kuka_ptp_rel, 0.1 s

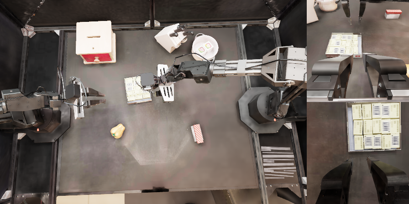R joints -15 15 18 19 32 -37, 89 0 63, -8 45 -89, 99 12 -3, 23. L joints 22 -43 81 53 -16 -42, 55 205 123, 10 -90 -43, -99 -11 1, 13. Camera -146 15 917, 22 -1 -98, -4 -100 0

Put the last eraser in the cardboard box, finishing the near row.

R: PTP_REL {A1 -0.03, A2 -0.47, A3 0.84, A4 0.72, A5 -0.92, A6 -0.91}
R: GRIP(22.3)
L: GRIP(14.0)
